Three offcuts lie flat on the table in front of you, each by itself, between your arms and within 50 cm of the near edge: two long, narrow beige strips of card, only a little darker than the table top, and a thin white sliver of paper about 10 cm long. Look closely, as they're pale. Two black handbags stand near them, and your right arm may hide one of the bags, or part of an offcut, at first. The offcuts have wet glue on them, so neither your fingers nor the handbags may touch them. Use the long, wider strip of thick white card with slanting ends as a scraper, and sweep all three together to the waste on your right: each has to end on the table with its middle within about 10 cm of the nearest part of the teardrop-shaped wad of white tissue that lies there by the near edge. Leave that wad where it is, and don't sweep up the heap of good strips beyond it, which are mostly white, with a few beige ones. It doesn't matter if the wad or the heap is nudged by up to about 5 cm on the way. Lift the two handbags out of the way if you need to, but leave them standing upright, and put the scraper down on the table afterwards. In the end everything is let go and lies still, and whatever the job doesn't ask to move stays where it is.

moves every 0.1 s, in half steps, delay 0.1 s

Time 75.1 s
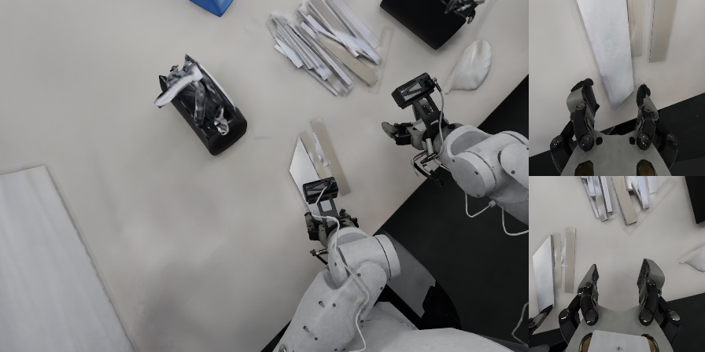C586 R573689296471581551587500549073e653628216 L535707238492596525596501527069e499651156

R458516451494498498500 L439474492513504503500
R459516452494498498500 L440476488512500502507e478510444
R457518448494500498500 L437474485514500501507e485510436
R459516452494500498500 L449482477510498500500
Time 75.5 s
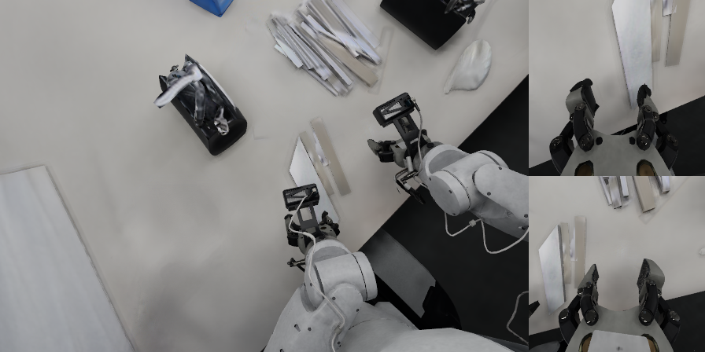C586 R565693286474584548588499548073e650631219 L522701237490593536597501525073e491652147

R459516452494500498500e471536495 L446482472509498502510
R456518449494500498500e463542483 L441480471510498500509
R458518451493502499500 L444484470509496502506
R459518452493500499500 L446484472509496502510e487496443
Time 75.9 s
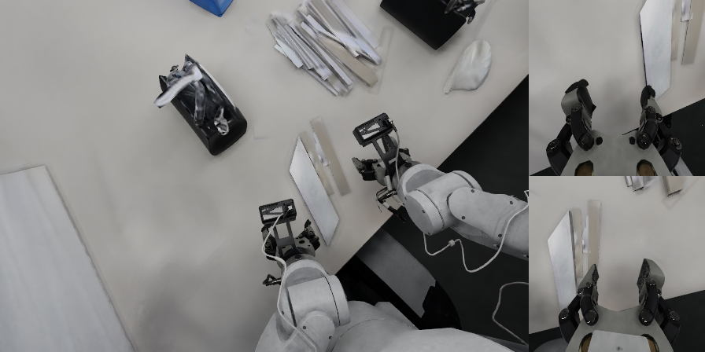C586 R558696277476586546588499547073e646637219 L512697233489590541597500526083e486652137

R459520449494500498500e458538469 L444482470509496502509e486494437
R462520451494500498500e454540452 L445486469507496501506
R460518447493502499500 L447484470509496502511
R461518446494502498500 L441482468509496502510
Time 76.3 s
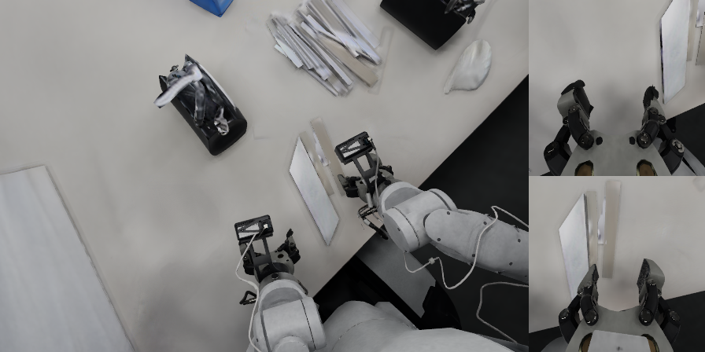C586 R550700267478588542588499547073e637645213 L499693227486587548596500529094e481650124

R465516448493500499500e459522446 L447484470507496503506
R466514447e455518428 L443484469507496503510
R470514442 L448484469509496502510
R472514442494500498500 L445484469507496503507
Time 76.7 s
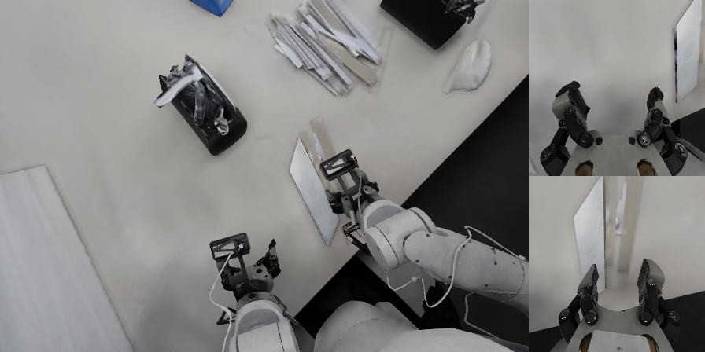C586 R543702257479589541588500547073e629649204 L487690222483583553595500531107e477646114

R484510466e470500448 L471492482
R484506475e469496437 L476494486502498501509
R490508471 L477492487504498501509
R488510470 L474494484504498501506
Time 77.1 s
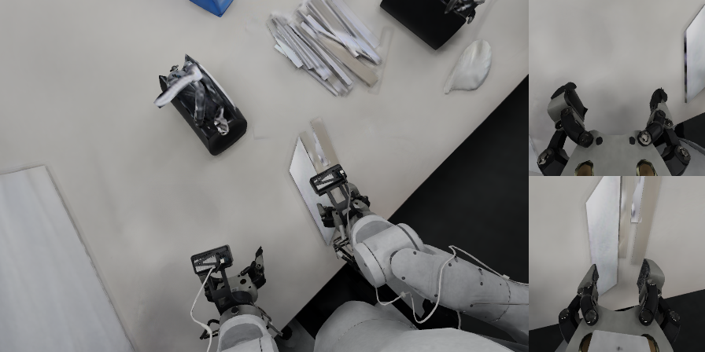C586 R539703250480590539588500547073e624649195 L480687218481581555594500533116e474643107

R490508477e480492461 L481496485
R492506481e478490457 L484496487
R495506481 L486496492502500501500
R496506486497500497500 L488496493
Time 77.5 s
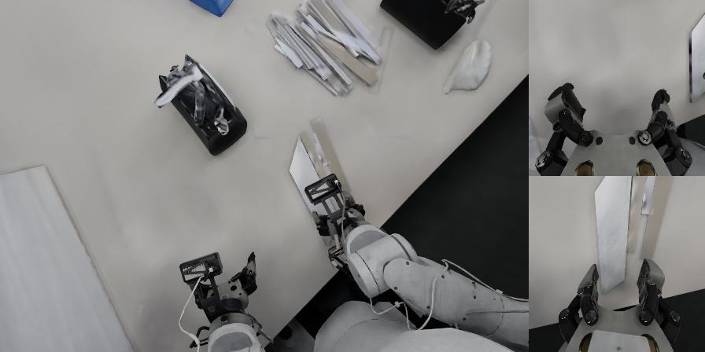C586 R537704246480590539588500547073e621648189 L476686216480580557594500533119e473640103

R494504485 L489498491503498500500
R493504487e486492473 L489496491
R494504488e485490470 L492500491
R501504493 L498500496
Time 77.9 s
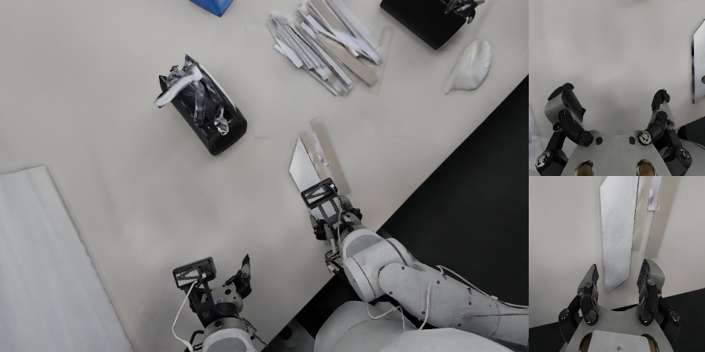C586 R535705243480590538588500547073e619647186 L473685215479579558594500534119e472639101

R503502500
hold
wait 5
R503524497
R501544496
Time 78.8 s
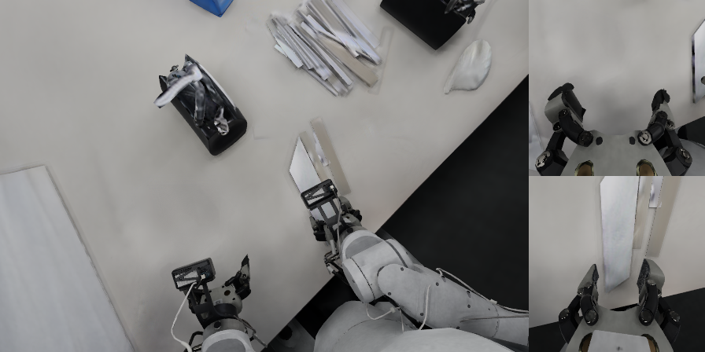C586 R535706243480590538588500547073e618647184 L473685215479579558594500534119e472638101

R504538495
R503520500
R500506503500500500495
R502502501500500500495
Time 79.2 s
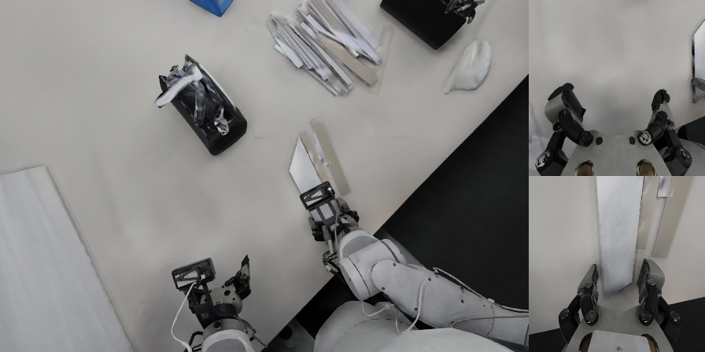C586 R536712242480591537588500547072e618647184 L473685215479579558594500534119e472638101

R499498502502500501495
R499498502500500500495
R500500500499500502495
R499498502502500501495
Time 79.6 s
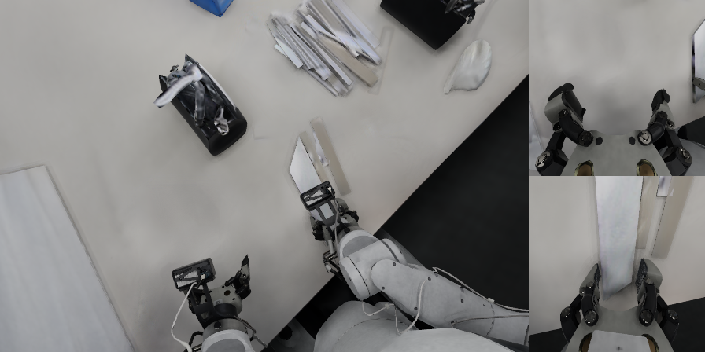C586 R536712242480591537588500547065e618647185 L473685215479579558594500534119e472638101

R500498503502500501495
R498498499500500500495
R498500499500500500495
R498500499500500500495
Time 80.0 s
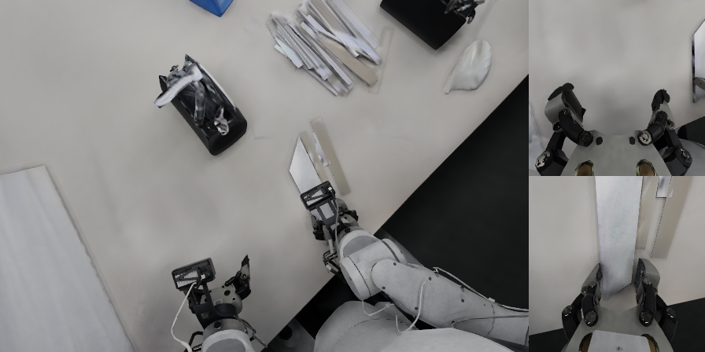C586 R536712242480591538588500547058e618647185 L473685215479579558594500534119e472638101

R500500500500500500495
R500500500500500500495
R500500500500500500495
R500500500500500500495
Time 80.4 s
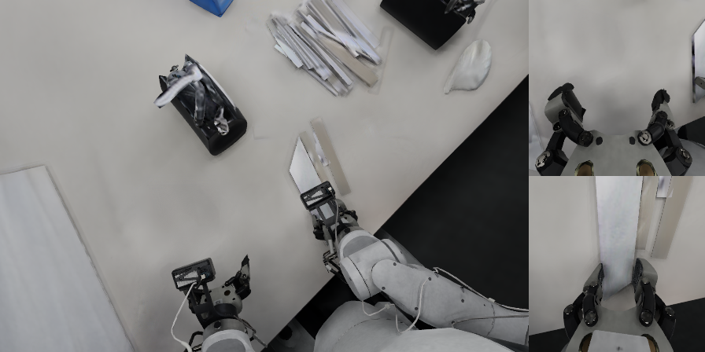C586 R536712242480590538588500547052e618647185 L473685215479579558594500534119e472638101

R500500500500500500495
R500500500500500500495
R500500500500500500509
R513500506
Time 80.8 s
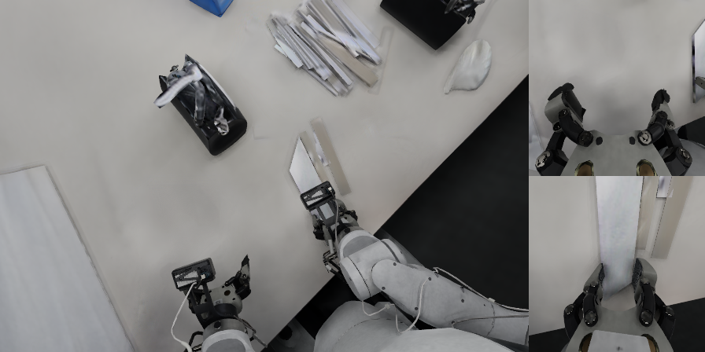C586 R536712242480590538588500547051e619646185 L473685215479579558594500534119e472638101

R528500513497500500500
R550500525497502497500
R562500532
R566500533498502496500
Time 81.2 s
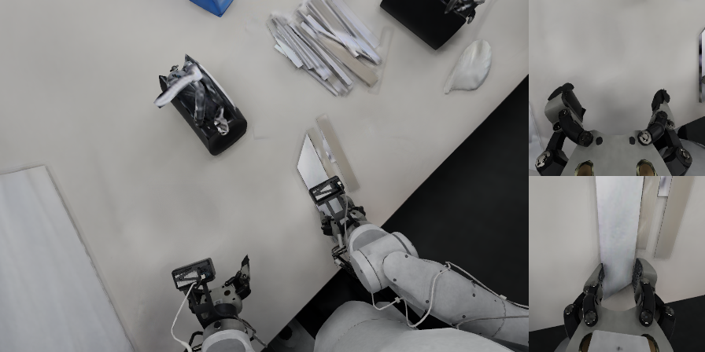C586 R542712245480591536589501547051e623645186 L473685215479579558594500534119e472638101

R569500532
R568500534497500497500
R569500532
R570500534498500496500e531476499
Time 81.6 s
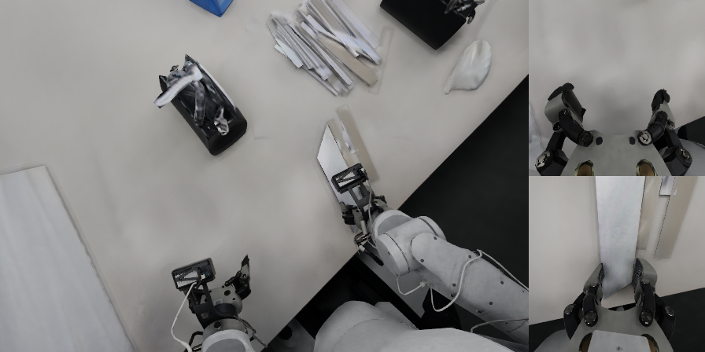C586 R554712251481592533589501546051e630641187 L473685215479579558594500534119e472638101

R570500531
R569500532498500496500
R569500532497500495500
R569500532495498493500
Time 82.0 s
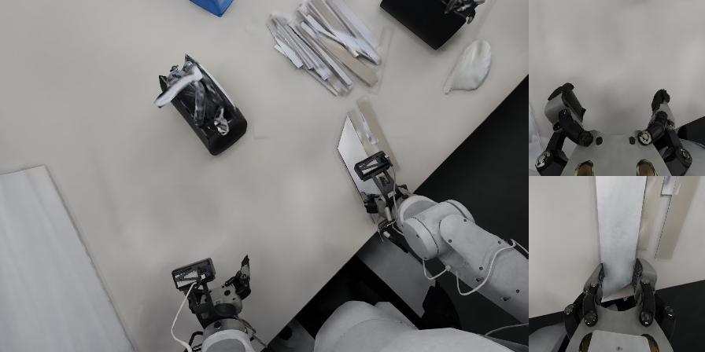C586 R567712257482593531588501547051e636637188 L473685215479579558594500534119e472638101

R569500532494496495500
R568500534494496495500
R570502534495498493500
R570502534497498495500
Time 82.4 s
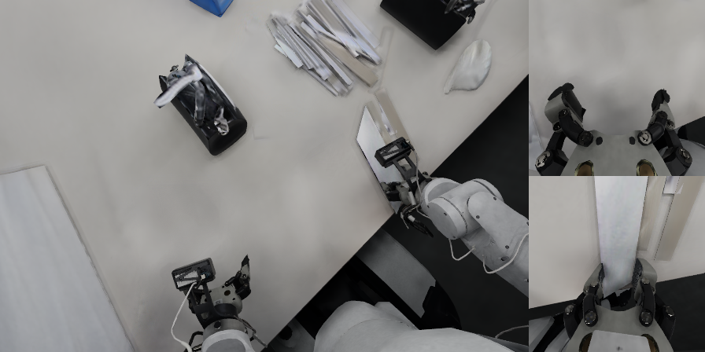C586 R578712262484595526587501549051e641634191 L473685215479579558594500534119e472638101

R570502534498498496500
R570502534498498496500
R570502534498496496500
R545502524
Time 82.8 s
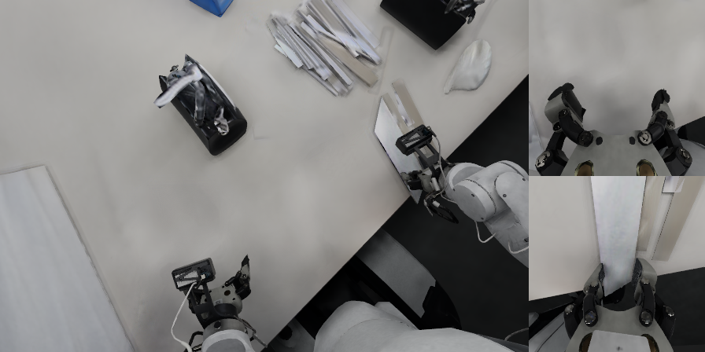C586 R591712269485596523586502551051e645630193 L473685215479579558594500534119e472638101

R541502520498500496500
R539500519
R546500522498498496500
R528502513
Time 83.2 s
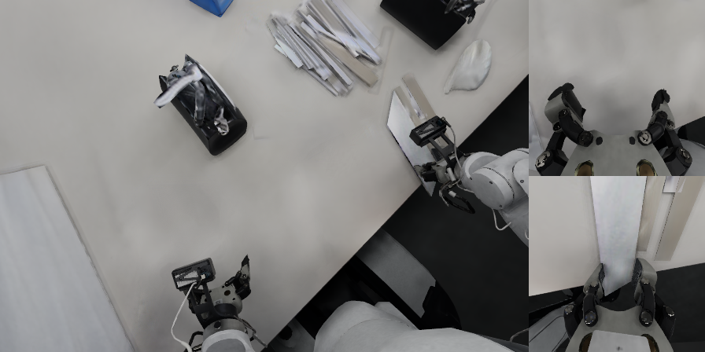C586 R599712273486596522585501552051e647629195 L473685215479579558594500534119e472638101

R522502510
R521500509
R525500510
R521500509500498497500
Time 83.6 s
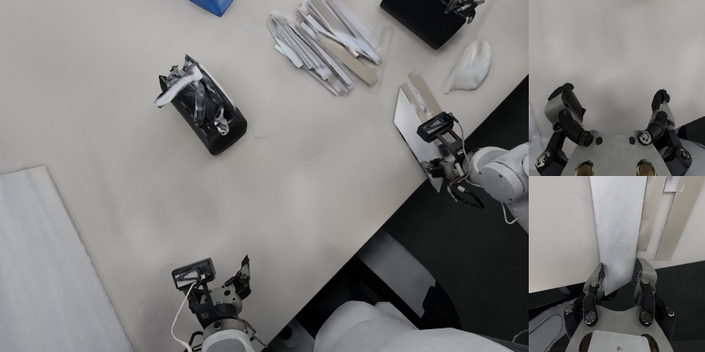C586 R603712275486597521585501553050e648628196 L473685215479579558594500534119e472638101

R518502509
R517502508
R518500507
R518500507
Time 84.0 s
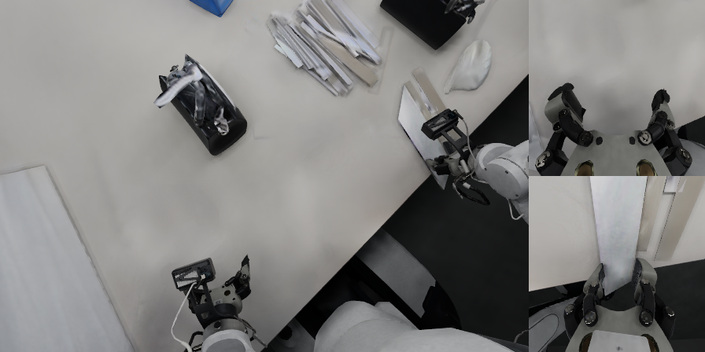C586 R606712276486597521585500553050e649627197 L473685215479579558594500534119e472638101

R512500504
R506502502
hold
hold
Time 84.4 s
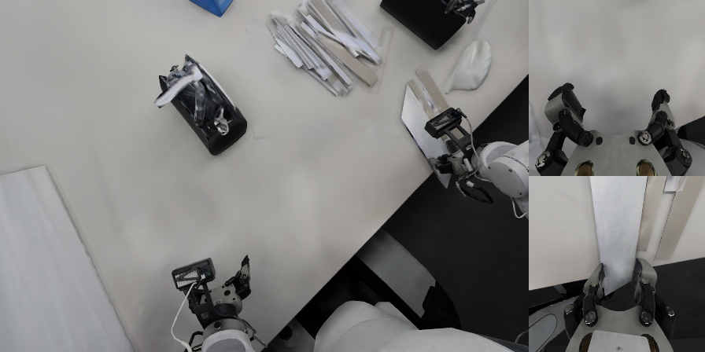C586 R608712277487597521585500553050e649627197 L473685215479579558594500534119e472638101

R495498496
R486496492
R470496483498504499500
R458498479500508500500
R446498487500512503500
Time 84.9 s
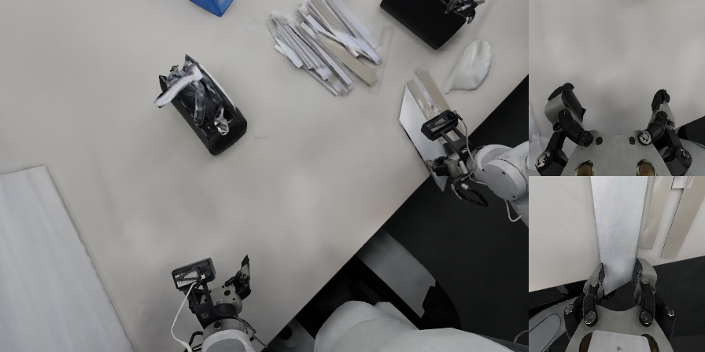C586 R606712275488597521586499552050e649628197 L473685215479579558594500534119e472638101

R444498493499514502500
R440498508500514503500
R438500520500514503500
R461500517502508501522
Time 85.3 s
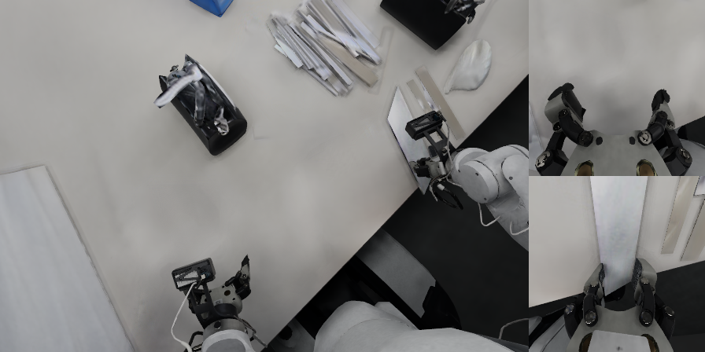C586 R596712274490597522590500543050e645633198 L473685215479579558594500534119e472638101

R484500507502500501522
R500500500500500500514
hold
hold
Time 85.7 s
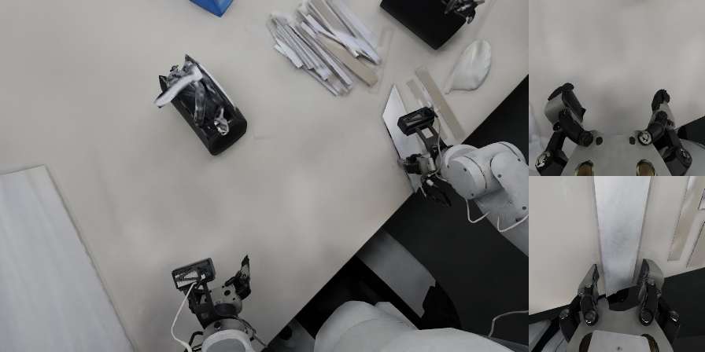C586 R591712276490597523592500540071e643637200 L473685215479579558594500534119e472638101

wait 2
R497472503
R494442508502500501500
R474424536513498506526e521486528
R460426553519498508526e520492539
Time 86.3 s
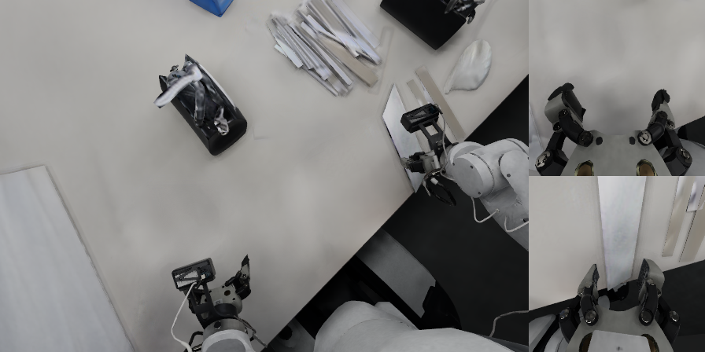C586 R590705277489597523592501539076e643637201 L473685215479579558594500534119e472638101

R451428561522496508539
R448426561524498509525
R469454539515498507515
R489482514506498502500e506496515
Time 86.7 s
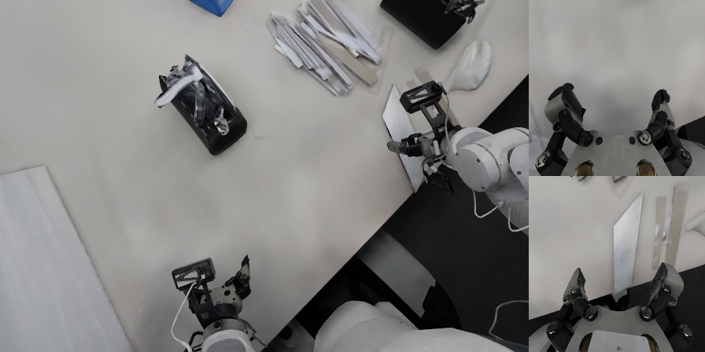C586 R581692288484592536592500540119e645637208 L473685215479579558594500534119e472638101

Re508492509
hold
hold
hold
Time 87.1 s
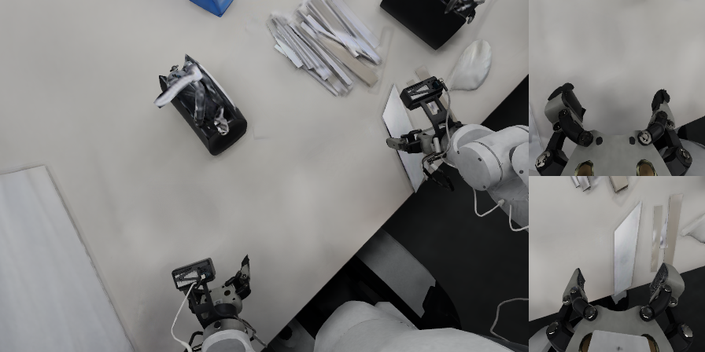C586 R581691289484591537591499540120e646636210 L473685215479579558594500534119e472638101

hold
hold
hold
hold
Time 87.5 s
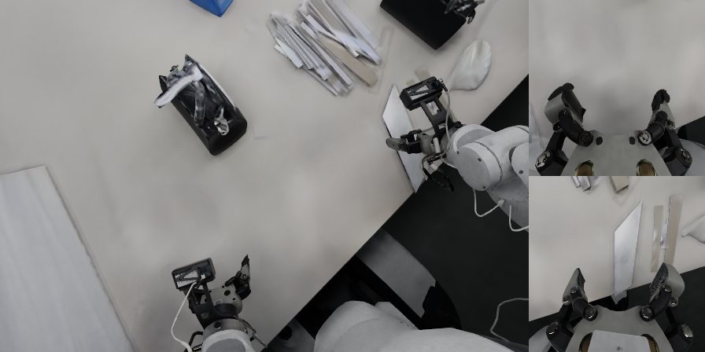C586 R581691289484591537591500541120e646636210 L473685215479579558594500534119e472638101

hold
hold
hold
hold
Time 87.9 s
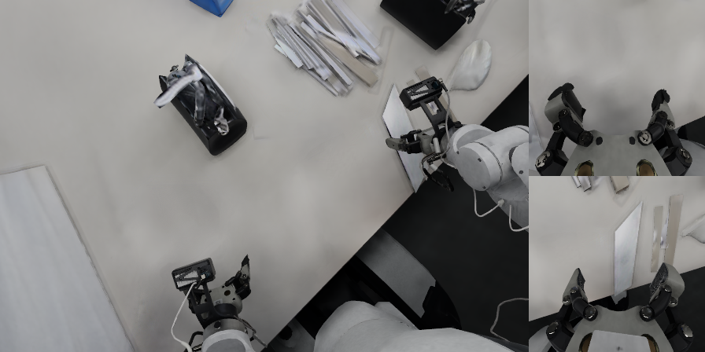C586 R581690289484591537591500541120e646636210 L473685215479579558594500534119e472638101

hold
hold
hold
hold
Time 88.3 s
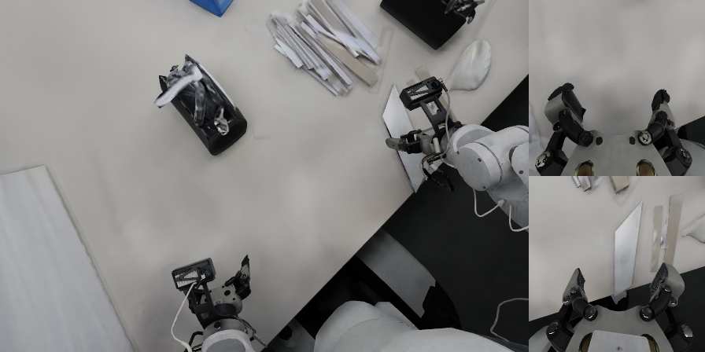C586 R581690289484591537591500541120e646636210 L473685215479579558594500534119e472638101

done
